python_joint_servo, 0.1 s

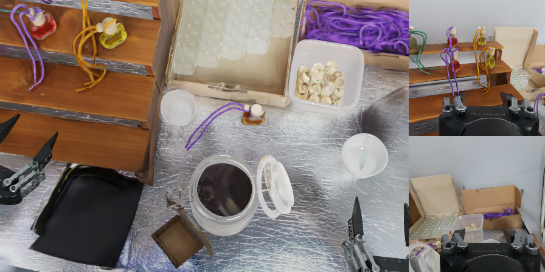R joints -123 77 32 135 16 5 0, 298 -202 197, 95 14 -28, 10 -99 -13, 69. L joints 117 -76 -59 -129 -26 4 26, 312 302 191, 91 -24 -33, -25 -97 2, 63. Camera 128 14 1008, 26 5 -96, 20 -98 0
right.servo_j([-2.150, 1.341, 0.562, 2.356, 0.277, 0.091, 0.008])
right.gripper.move(0.069)
left.servo_j([2.042, -1.321, -1.034, -2.243, -0.449, 0.064, 0.457])
left.gripper.move(0.063)

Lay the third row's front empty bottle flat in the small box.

right.servo_j([-2.156, 1.304, 0.533, 2.363, 0.391, 0.083, 0.032])
right.gripper.move(0.068)
left.servo_j([2.021, -1.272, -0.961, -2.330, -0.435, 0.226, 0.349])
left.gripper.move(0.030)
